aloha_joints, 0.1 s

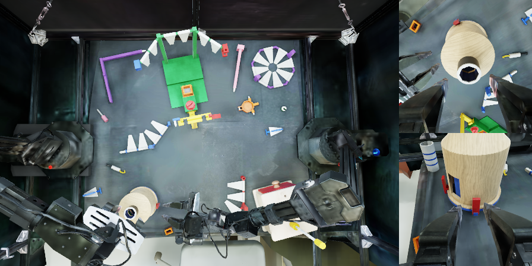R joints 32 39 9 59 -48 -35, -209 104 70, 13 96 -25, 99 -13 -1, 28. L joints -35 -4 13 0 81 84, -188 191 196, -2 -1 -100, 50 86 -1, 55. Camera -20 6 857, 9 -2 -100, -1 -100 2
[-0.610, -0.066, 0.219, -0.009, 1.408, 1.469, 0.89, 0.566, 0.678, 0.158, 1.024, -0.845, -0.618, 0.45]

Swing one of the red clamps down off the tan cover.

[-0.614, -0.050, 0.242, -0.008, 1.388, 1.462, 0.88, 0.547, 0.707, 0.134, 1.021, -0.835, -0.625, 0.44]
